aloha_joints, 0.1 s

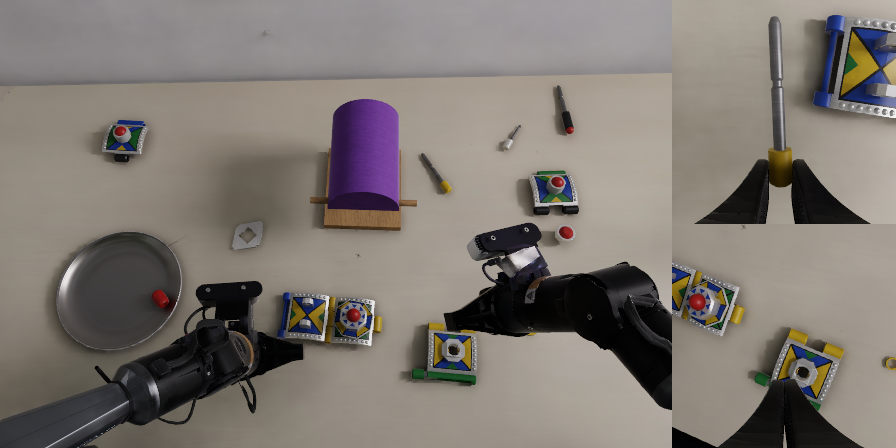R joints 16 69 -45 14 52 2, 217 -162 179, 23 32 -92, 28 -93 -25, 0. L joints -50 83 -35 14 39 -63, 183 143 81, 24 -1 -97, 4 -100 2, 13. Camera 10 -1 872, 43 3 -90, 1 -100 -3
[-0.876, 1.446, -0.618, 0.243, 0.680, -1.092, 0.13, 0.282, 1.210, -0.789, 0.246, 0.910, 0.038, 0.00]

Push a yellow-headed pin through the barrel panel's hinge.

[-0.931, 1.471, -0.650, 0.253, 0.701, -1.125, 0.00, 0.296, 1.333, -0.859, 0.324, 0.928, 0.192, 0.00]
